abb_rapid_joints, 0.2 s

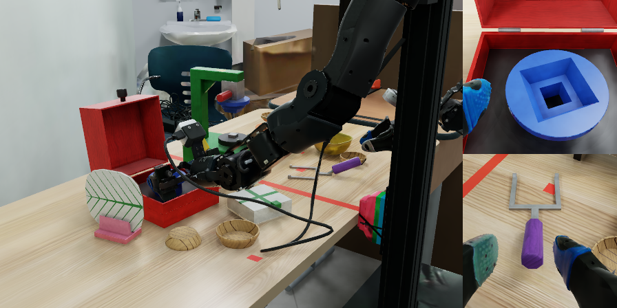R joints -35 37 -22 77 17 6 36, 164 -166 81, 81 43 -39, 46 -89 -1, 38. L joints -20 -18 26 31 -27 -7 -25, 411 208 72, 95 -10 -31, -11 -99 0, 92. Camera -266 912 470, 56 -75 -34, -80 -60 -1
T_ROB_R: MoveAbsJ [-35.0,37.1,-21.8,77.4,17.0,6.2,36.1], vmax, fine, tool0;
T_ROB_R: g_MoveTo 37.8;
T_ROB_L: MoveAbsJ [-19.6,-17.9,25.9,31.3,-27.2,-7.2,-25.5], vmax, fine, tool0;
T_ROB_L: g_MoveTo 91.9;

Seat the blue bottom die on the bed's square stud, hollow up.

T_ROB_R: g_MoveTo 38.2;
T_ROB_L: MoveAbsJ [-24.7,-15.5,27.4,21.1,-25.8,-9.7,-29.9], vmax, fine, tool0;
T_ROB_L: g_MoveTo 92.6;
